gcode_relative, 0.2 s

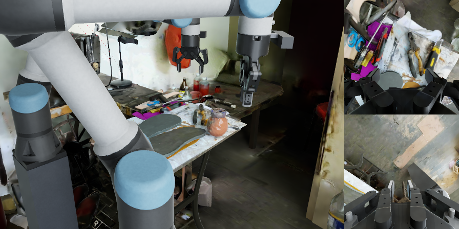R 322 -304 304, -3 1 -100, -68 -73 1, 26. L 622 191 201, 1 0 -100, 46 -89 0, 85. Camera -329 -755 596, 61 68 -40, 74 -67 0

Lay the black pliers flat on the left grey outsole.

T1 G91 G1 X0.0 Y0.0 Z0.0 A0.0 B0.0 C0.0 S26.3
T2 G91 G1 X11.4 Y-15.4 Z-55.9 A-0.2 B0.3 C4.1 S84.9
